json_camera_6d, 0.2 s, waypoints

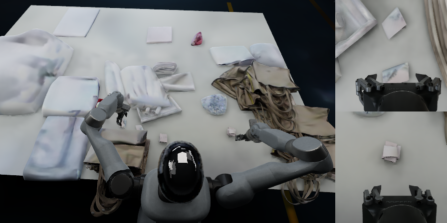R 524 206 1312, 0 33 94, 100 3 -1, 68. L -356 81 1489, -1 55 83, -32 79 -53, 93. Camera 1343, 2 -55 -84
{"right": {"position": [0.524, 0.206, 1.312], "rotation": [0.032, -0.944, 0.328, 0.999, 0.030, -0.010], "gripper": 0.068}, "left": {"position": [-0.356, 0.081, 1.489], "rotation": [0.949, 0.269, -0.167, -0.317, 0.788, -0.528], "gripper": 0.093}}

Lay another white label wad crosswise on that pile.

{"right": {"position": [0.524, 0.206, 1.312], "rotation": [0.034, -0.944, 0.328, 0.999, 0.032, -0.010], "gripper": 0.069}, "left": {"position": [-0.362, 0.077, 1.489], "rotation": [0.954, 0.255, -0.159, -0.301, 0.796, -0.525], "gripper": 0.094}}
